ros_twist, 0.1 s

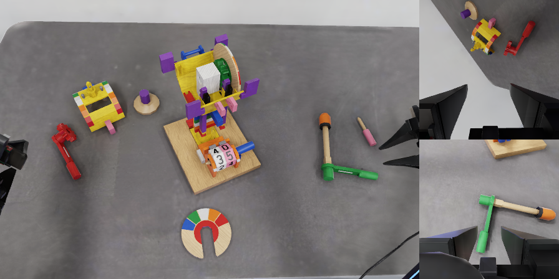R 326 -396 107, 5 65 -76, 99 5 11, 33. L 243 309 227, 81 -1 -59, -49 53 -69, 57. Camera 8 -2 700, 51 -2 -86, 0 -100 2

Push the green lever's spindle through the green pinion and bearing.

right_twist: {linear: {x: -0.002, y: -0.047, z: -0.104}, angular: {x: 0.27, y: 0.23, z: -0.35}}
right_gripper: {position: 0.034}
left_twist: {linear: {x: 0.000, y: 0.000, z: 0.000}, angular: {x: 0.00, y: 0.00, z: 0.00}}
left_gripper: {position: 0.058}
